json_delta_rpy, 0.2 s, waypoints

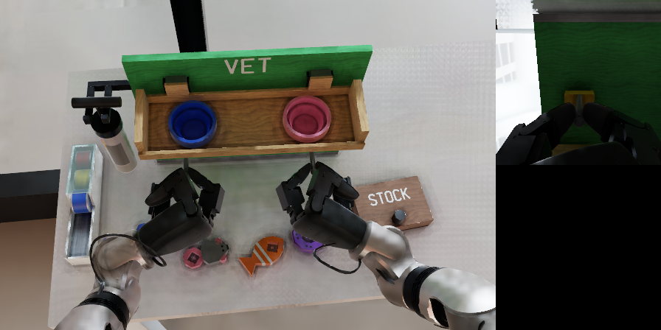R 363 -69 110, 100 -5 -4, 5 100 0, 6, tips -10 78 124, -10 92 123, -47 42 59. L 371 114 110, 100 -4 -5, -4 -100 0, 5, tips 4 78 121, 5 90 127, 45 42 55. Camera 51 56 776, 43 -4 -90, -10 -100 0

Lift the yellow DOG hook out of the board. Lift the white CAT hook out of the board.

{"right": {"position": {"x": 1.2, "y": 0.2, "z": 13.7}, "rotation": {"roll": 0.5, "pitch": -1.5, "yaw": 0.0}, "grip": 0.00, "index": {"index_x": 0.0, "index_y": 0.1, "index_z": 0.0}, "middle": {"middle_x": 0.0, "middle_y": 0.0, "middle_z": -0.1}}, "left": {"position": {"x": 2.0, "y": -1.7, "z": 15.6}, "rotation": {"roll": -0.4, "pitch": -1.5, "yaw": 0.0}, "grip": 0.00}}
